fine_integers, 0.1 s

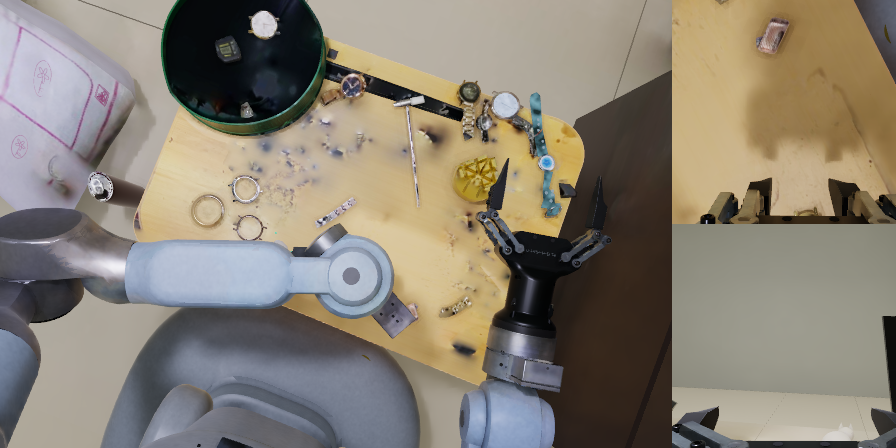R 475 -188 350, 98 19 3, 19 -98 1, 103. L 279 -43 46, 1 -6 -100, -88 47 -4, 40. Camera 293 9 1056, 4 1 -100, 37 -93 1
47520,-18825,34960,-20916,-2048,-21605,10340,27934,-4253,4621,16099,-26695,938,4040

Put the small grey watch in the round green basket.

47506,-18841,34975,-20930,-2057,-21600,10340,28161,-3023,4560,16930,-26124,725,4200
